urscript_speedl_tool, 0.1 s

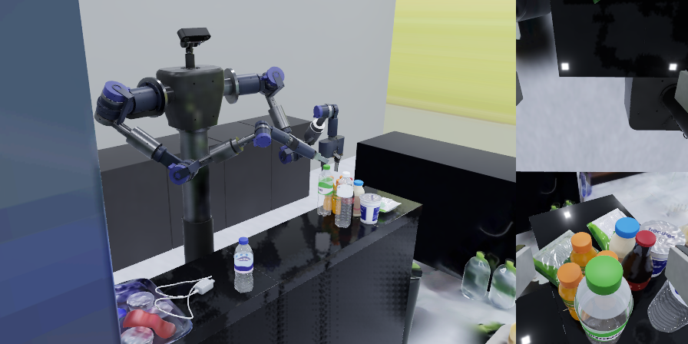R 271 606 1838, 83 50 26, 29 1 -96, 75. L 354 767 2107, 0 100 3, -74 1 -67, 90. Camera 875, 0 34 94, 100 0 0

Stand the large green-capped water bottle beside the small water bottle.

speedl(in_tool([-0.021, -0.015, 0.025, 0.00, 0.00, 0.00]), a=5) # right
rq_move(46) # right
speedl(in_tool([0.000, 0.000, 0.000, 0.00, 0.00, 0.00]), a=5) # left
rq_move(4) # left
